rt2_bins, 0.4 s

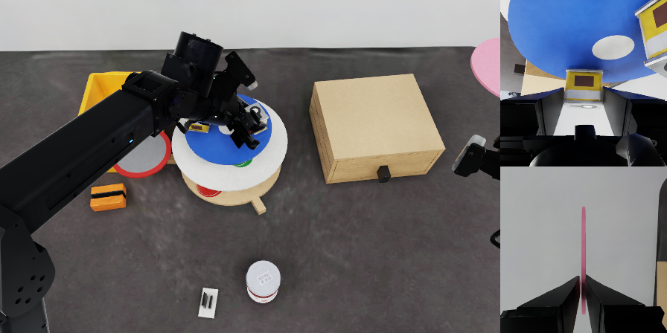R 364 -393 309, 97 -26 -1, -1 0 -100, 4. L 442 -10 176, 37 -60 -71, 86 51 2, 40. Camera 6 -3 734, 51 0 -86, -1 -100 -1

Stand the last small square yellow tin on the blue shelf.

0 128 128 128 128 128 128 255 128 127 128 128 130 127 82
